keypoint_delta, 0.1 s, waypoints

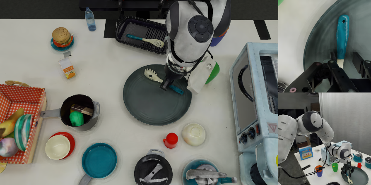R 105 802 437, -14 99 7, -52 -1 -85, 36. Camera 826, 0 89 45, 100 0 0

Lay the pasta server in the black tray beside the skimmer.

R498501506480499474517501535
